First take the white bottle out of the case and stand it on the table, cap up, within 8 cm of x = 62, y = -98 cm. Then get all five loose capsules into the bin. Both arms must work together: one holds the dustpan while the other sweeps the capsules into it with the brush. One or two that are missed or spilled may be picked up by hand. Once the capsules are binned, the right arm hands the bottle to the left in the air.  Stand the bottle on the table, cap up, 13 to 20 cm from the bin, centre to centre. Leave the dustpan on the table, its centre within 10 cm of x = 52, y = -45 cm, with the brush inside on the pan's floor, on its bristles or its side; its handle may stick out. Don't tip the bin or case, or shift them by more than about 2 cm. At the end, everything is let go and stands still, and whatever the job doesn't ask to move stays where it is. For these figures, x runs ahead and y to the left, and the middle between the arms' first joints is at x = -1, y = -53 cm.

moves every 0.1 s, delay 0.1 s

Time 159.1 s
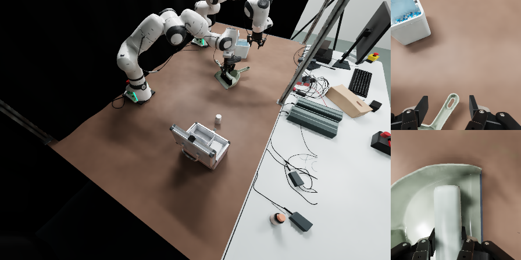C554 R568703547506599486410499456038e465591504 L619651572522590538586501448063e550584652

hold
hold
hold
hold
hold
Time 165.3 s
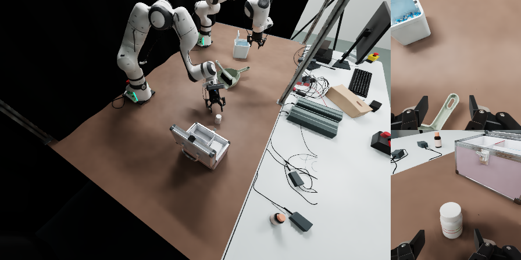C554 R539703435516553416402500481075e455573493 L619651572522590538586501448063e550584652

R504516480500500500491
R504515482500500500491
R503512485500500500494
R503509488
R503505492500500499460
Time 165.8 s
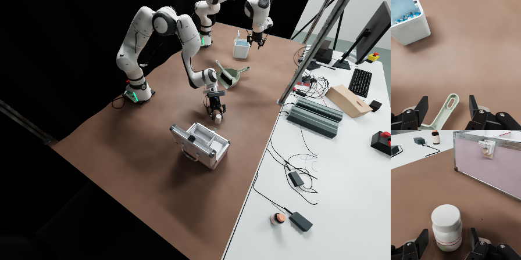C554 R540710425515553416402499482066e459579490 L619651572522590538586501448063e550584652

R502503495500500499460
R500502498499500500460
R500500499500500500460
R501500500500500500460
R501500500500500500460
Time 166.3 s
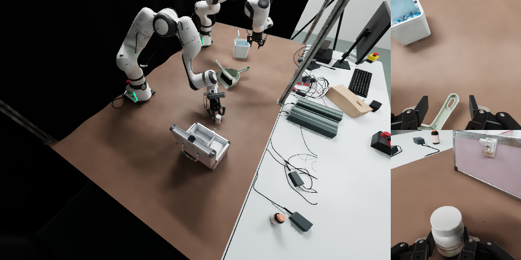C554 R541711424516552416402500482042e460580489 L619651572522590538586501448063e550584652

R500492501500500500460
R500485501
R504470512502495501490
R507461522504491502490
R508465525505490501490
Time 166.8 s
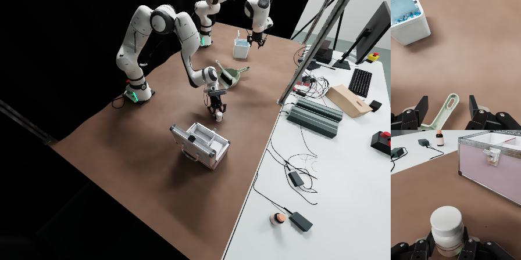C554 R543703427519554418403500477042e456575489 L619651572522590538586501448063e550584652

R505476519504492501490
R502493509502496501490
R500498502
hold
hold
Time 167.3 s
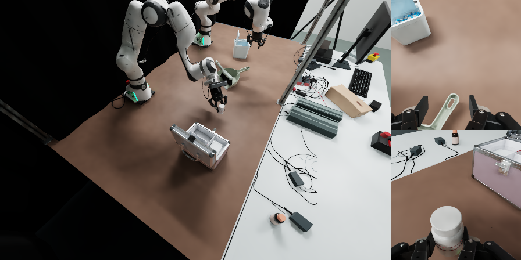C554 R545695434526558423405500468042e449567489 L619651572522590538586501448063e550584652

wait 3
R501498505501498501490
R502495510502495502490
R504490520504491503490
R505487526504487503490
R506486529504485503490
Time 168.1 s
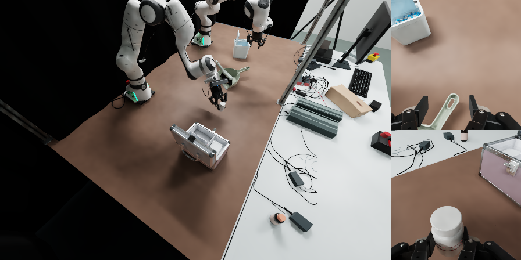C554 R547692441533562429410498456042e445564489 L619651572522590538586501448063e550584652

R505487528505486504490
R505487528505486504490
R506486529505486504490
R505487530505486504490
R506487529505486504490
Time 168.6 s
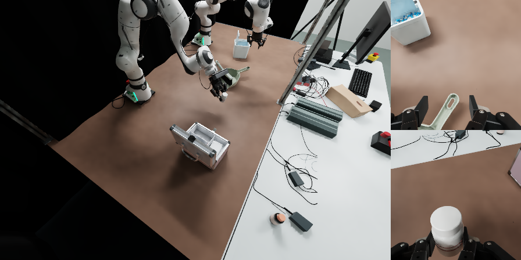C554 R550685457545570445425496433042e438558488 L619651572522590538586501448063e550584652

R505487528505486504490
R504487529505486504490
R505486529505486504490 L494499496497501502500
R505486529505486504490 L488498492494502504500
R505488529505486504490 L481496490492503507500
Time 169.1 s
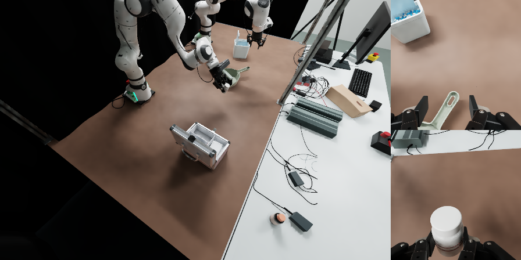C554 R554678471552577463444497417042e433555487 L617651571521591535585501447063e550583653

R505489530504485504490 L479497489491504508500
R506490531503484504490 L478498486490504508500
R506491531502483503490 L478498487490504508500
R505492531501482502490 L478497487490504509500
R505492531500482502490 L478497487490504509500
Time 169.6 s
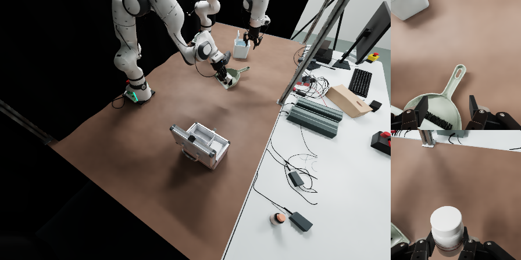C554 R557673490555582484475499403042e431554486 L605648563508598516580503441063e548573660

R505492531500482502490 L479498487491504508500
R506491531501482502490 L477497487491504508500
R506492531501482502490 L477497486490504508500
R507493530501482502490 L479496487490504508500
R507493532501482502490 L479497487490504508500
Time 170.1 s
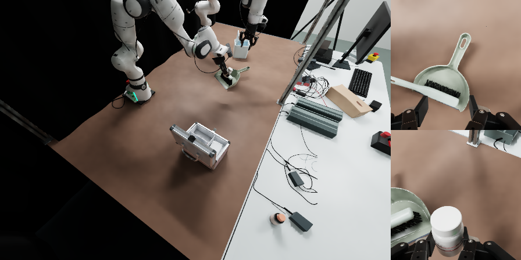C554 R560668504555584501505498400042e431555484 L594647556495600500576504435063e547567665

R507493531501482502490 L477497486490504509500
R507493531500482502490 L478497486490504509500
R508493532500482502490 L478496487491504508500
R508492531501483502490 L478495487491504508500
R507493527501484502490 L480496488491504507500
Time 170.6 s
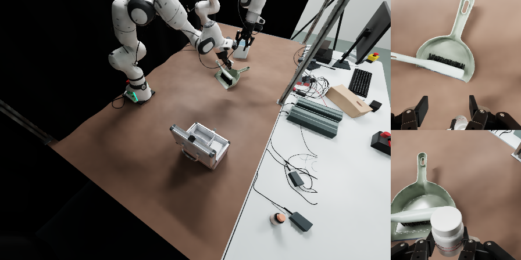C554 R564664523548585520541498409042e435558477 L581644548478596482570502429063e547564670

R504496518501489501490 L488498492494503505500
R504497515501492501490 L490498494495502504500
R503497514500492501490 L489497493495502504500
R503496514500492501490 L490498494495502504500
R503497510500494501490 L492499496497502503500
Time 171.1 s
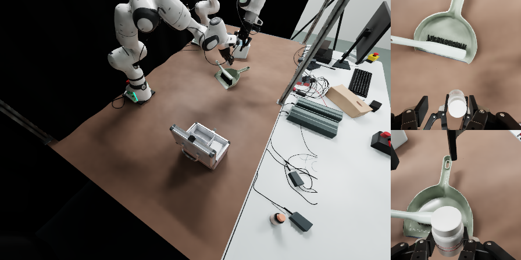C554 R566662532542586528557499418042e439561472 L575643544470592474567501426063e547562671

R502499508501496501490 L494498496497501502500
R502499506501497501490 L496498497
R502499505500497500490 L496499497498501502500
R501499506500496500490 L495498497498502502500
R502499508500496500490 L495499496498501502500
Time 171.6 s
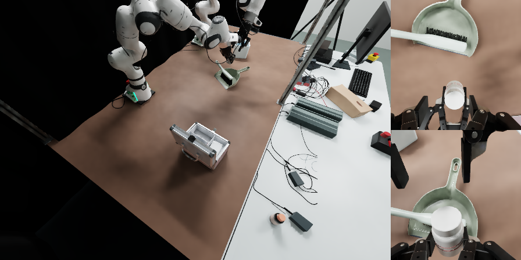C554 R566661535539586531563500422042e441563471 L573642543467590471566500425063e547562672

R502499506500496501490 L496499497498501502500
R502500502 L497500498
hold
hold
hold
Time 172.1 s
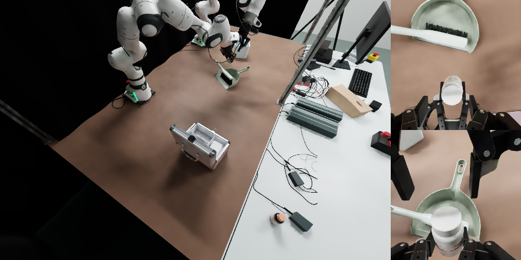C554 R567661537537587533565500424042e442564470 L572642542465589469565500424063e547562672

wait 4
L499503497
L497508495
L495513493500500500493
L495514492500500500493
L495511493500500500494
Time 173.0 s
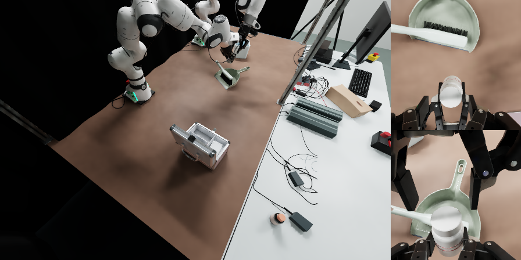C554 R567661537538587533565500424042e442564470 L570647540465589470565500424056e548564670

L497507496
L498506497
L498506497
L497507496
L496507496
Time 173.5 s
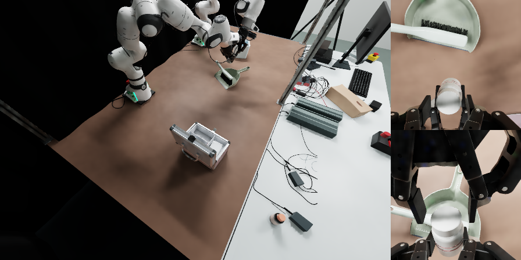C554 R567661537538587533565500424042e442564470 L569650539465589470565500424056e548565668

L498504498
L499504498500499500460
L499504498500499500460
L498504499500500500460
L498502499500500500460
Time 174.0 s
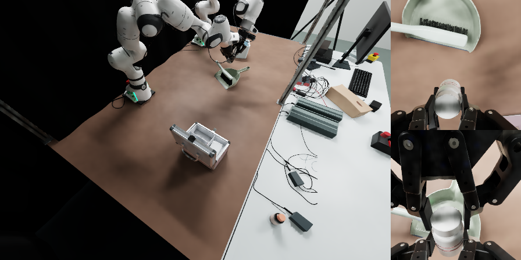C554 R567661537538587533565500424042e442564470 L568652538465589469565500424040e548566668

L499501499500500500463
L499501499500500500463
L499501499500500500463
hold
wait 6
R500499501500500500531
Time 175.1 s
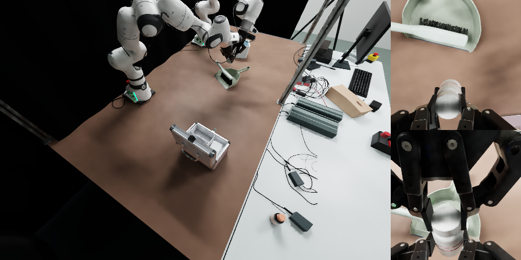C554 R567661536537587533565500424042e442564470 L568652538465589469565500424037e548566667

R500499501500500500531
R500499501500500500531
R498503497500501501521
R498501495500501500512
R497499497
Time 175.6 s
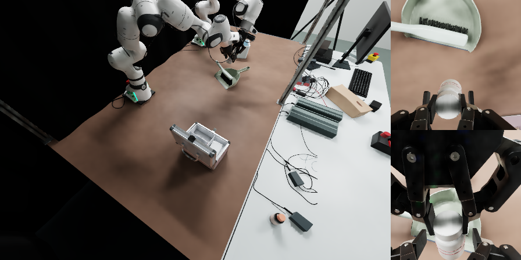C554 R567660537538587533565500424072e441564470 L567652537465589469565499424037e548566667

R491490494 L501499502
R487482489 L502499502
R482477484 L508496508
R481477486 L514493513
R481479487 L519496521501500499490
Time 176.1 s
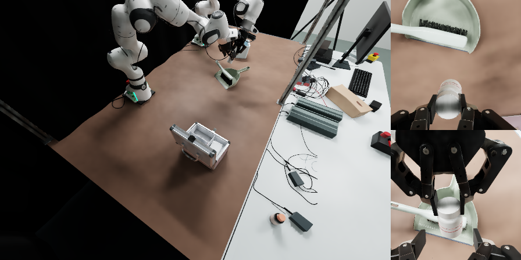C554 R561651532539586533565500424073e433558470 L571651540465589469566500425037e548565669

R482480487 L518502524502500498490
R488487491 L514512525503501496490
R493494496 L514515525503501495490
R497500500 L514517526503500495490
L514516526503500496490
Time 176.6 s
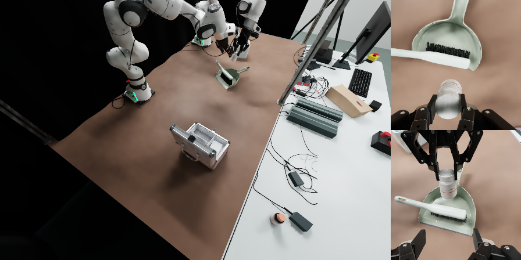C554 R556645528538586533565500424073e425554470 L579656552470592474565500424037e548561674

L514516526504500496490
L514516525504500495490
L514515526503500495490
L514515526503500495490
L514516526503500496490
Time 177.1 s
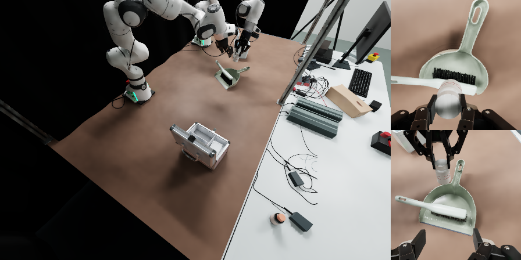C554 R556645528538586533565500424073e425554470 L586664564477595480565500424037e548559677

L514516525504500496490
L514516526504500495490
L515515526503500495490
L514515526503500495490
L514516526503501495490
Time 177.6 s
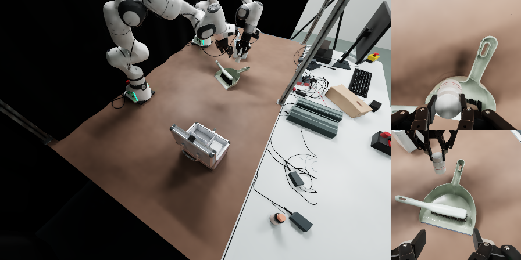C554 R556646528538586533565500424073e425554470 L594673579484598487566500425037e548557680

L514515525504501495490
L513515525504500496490
L514515526503500496490
L514515526503500495490
L514515526503500496490
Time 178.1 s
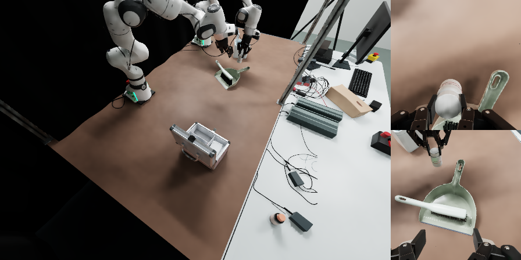C554 R556646528538586533565500424073e425554470 L601681590491599493565500424037e548556682

L515515525503500496490
L516515525502500497490
L516515525502501497490
L515514525502501497490
L515514524502500497490
